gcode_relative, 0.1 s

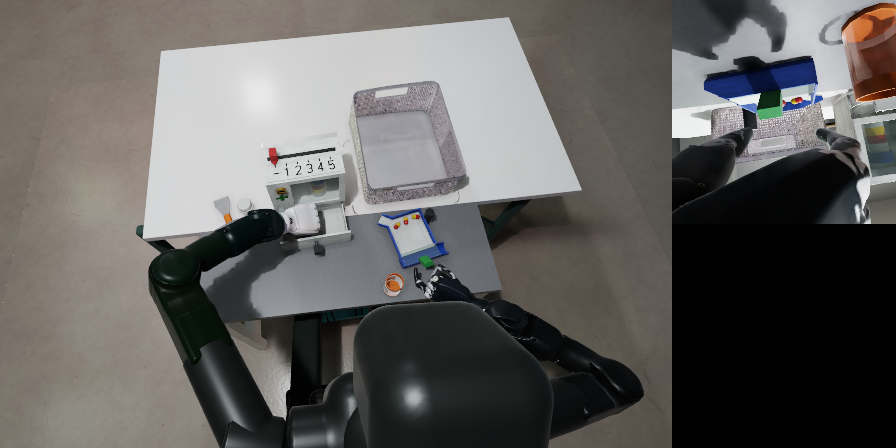R 338 -183 90, 83 17 -52, -12 98 14, 57, tips -15 71 175, -16 145 184, -23 96 122, -42 99 120, -60 102 115. L 496 134 32, 20 15 -97, 26 -96 -10, 47, tips -4 90 170, -6 153 180, 4 105 117, 24 109 118, 42 111 116. Camera 63 58 1043, 40 -1 -91, -8 -100 -2

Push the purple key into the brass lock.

T1 G91 G1 X12.9 Y-1.9 Z-1.6 A-0.2 B2.5 C-3.7 S52.2
T2 G91 G1 X0.1 Y-0.1 Z-0.7 A0.2 B0.1 C-0.2 S0.2
T2 M100 (thumb) -0.2 8.6 -1.8
T2 M100 (index) 0.6 -10.3 -1.5
